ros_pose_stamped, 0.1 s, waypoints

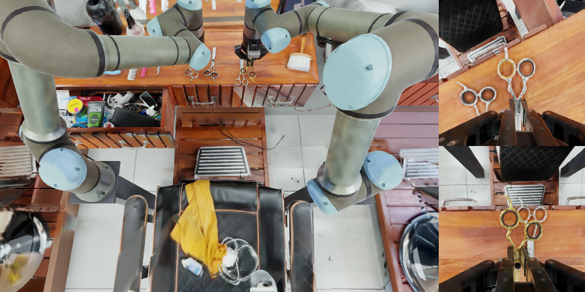R 492 -116 60, 0 0 -100, 0 100 0, 14. L 512 101 36, 0 0 -100, 46 89 0, 11. Camera -174 -4 950, 32 1 -95, 1 -100 -1
right_pose: {position: {x: 0.4915, y: -0.1158, z: 0.0597}, orientation: {x: 0.002, y: 1.000, z: -0.002, w: 0.001}}
right_gripper: {position: 0.0140}
left_pose: {position: {x: 0.5119, y: 0.1012, z: 0.0355}, orientation: {x: -0.238, y: -0.971, z: -0.002, w: 0.002}}
left_gripper: {position: 0.0107}

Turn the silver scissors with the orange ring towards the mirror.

right_pose: {position: {x: 0.4916, y: -0.1157, z: 0.0599}, orientation: {x: 0.008, y: 1.000, z: -0.001, w: 0.001}}
right_gripper: {position: 0.0002}
left_pose: {position: {x: 0.5114, y: 0.1043, z: 0.0380}, orientation: {x: -0.070, y: -0.998, z: -0.001, w: 0.003}}
left_gripper: {position: 0.0000}
